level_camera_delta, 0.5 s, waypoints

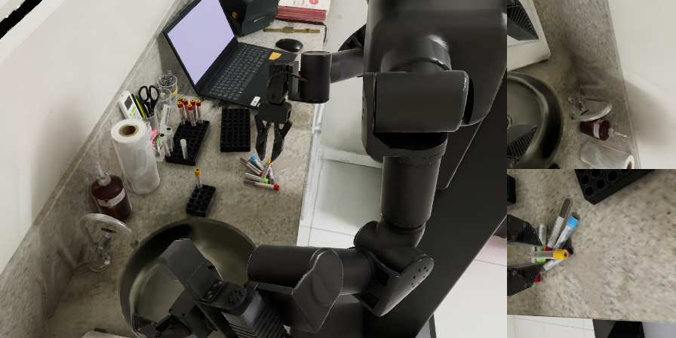R 41 864 832, -12 92 -38, 95 0 -32, 23. L -172 691 336, -69 58 44, 55 1 84, 103. Camera 932, 0 74 67, 100 0 0

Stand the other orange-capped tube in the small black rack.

R498532492501501500502
